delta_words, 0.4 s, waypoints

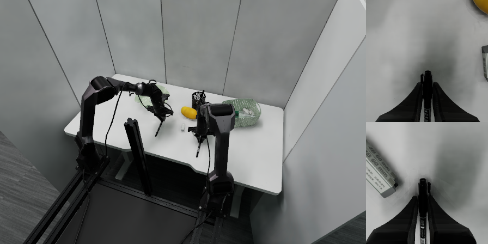R 96 932 726, -1 100 -1, 97 1 -23, 11. L -113 881 839, 11 99 13, 95 -7 -31, 11. Camera 945, 0 74 68, 100 0 0

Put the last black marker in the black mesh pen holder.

R right 5 up 21 away 4 tipaway 4 tipright 1 close 4 L right 41 up 47 away 27 tipaway 11 cw 8 tipright 11 close 5
